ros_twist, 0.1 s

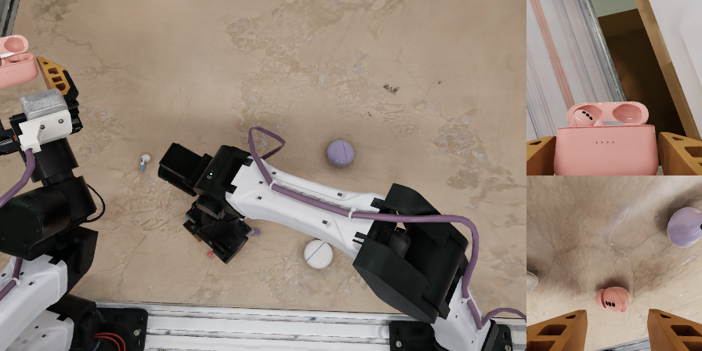R 146 102 27, -28 20 -94, -62 -78 2, 37. L 295 329 318, 82 39 42, 53 -79 -31, 60. Camera 18 16 802, 31 0 -95, 4 -100 1

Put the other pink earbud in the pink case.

right_twist: {linear: {x: 0.001, y: -0.001, z: -0.013}, angular: {x: 0.00, y: 0.00, z: 0.00}}
right_gripper: {position: 0.036}
left_twist: {linear: {x: 0.000, y: 0.000, z: 0.000}, angular: {x: 0.00, y: 0.00, z: 0.00}}
left_gripper: {position: 0.054}
